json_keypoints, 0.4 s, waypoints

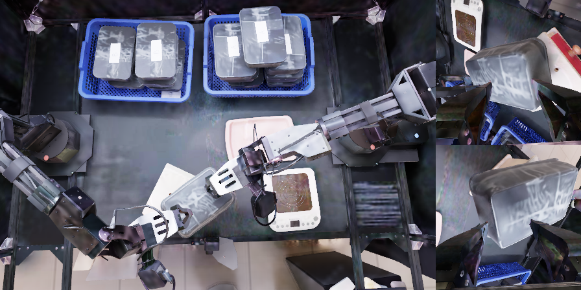R -158 -20 200, -26 46 -85, -43 73 53, 55. L -232 72 221, 12 -54 -83, -27 79 -55, 54. Camera -208 -14 952, 20 -1 -98, -3 -100 1
{"right": {"points": [-127.3, -75.4, 302.0, -141.9, -47.4, 180.2, -174.4, 7.7, 220.2]}, "left": {"points": [-246.7, 136.7, 321.4, -242.2, 101.1, 201.0, -222.3, 42.5, 242.0]}}

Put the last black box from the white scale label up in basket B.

{"right": {"points": [-127.2, -23.3, 308.1, -148.4, 10.2, 188.9, -181.3, 60.5, 231.8]}, "left": {"points": [-235.4, 167.8, 301.2, -221.0, 133.2, 181.5, -199.1, 77.0, 222.7]}}
